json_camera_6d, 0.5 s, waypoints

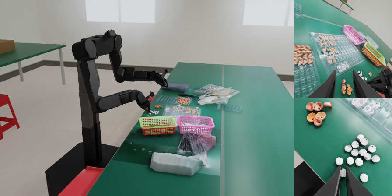R 14 92 2081, 49 69 53, 49 28 -82, 9. L 150 -101 2220, 48 53 -70, -64 -33 -69, 29. Camera 815, 0 -94 -34
{"right": {"position": [0.014, 0.092, 2.081], "rotation": [0.720, -0.663, 0.203, 0.492, 0.282, -0.824], "gripper": 0.009}, "left": {"position": [0.150, -0.101, 2.220], "rotation": [0.598, -0.782, -0.175, -0.640, -0.334, -0.692], "gripper": 0.029}}

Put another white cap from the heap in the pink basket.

{"right": {"position": [0.048, 0.051, 2.027], "rotation": [0.769, -0.624, 0.135, 0.395, 0.298, -0.869], "gripper": 0.006}, "left": {"position": [0.150, -0.102, 2.220], "rotation": [0.599, -0.781, -0.173, -0.638, -0.336, -0.692], "gripper": 0.030}}
